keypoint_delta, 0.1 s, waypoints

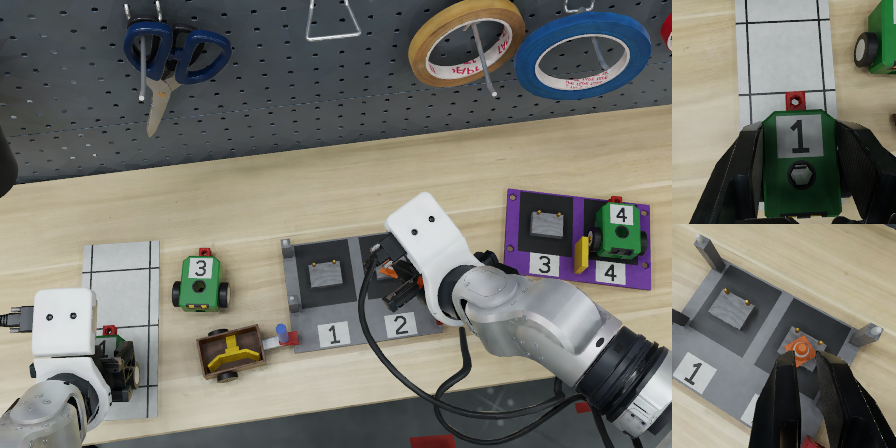R 68 717 223, -41 77 49, 78 2 62, 11. L -227 728 138, -2 84 55, 100 0 5, 40. Camera 787, 0 94 35, 100 0 0

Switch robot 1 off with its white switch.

R522487487465473495446482480 L513478501536471515559492522
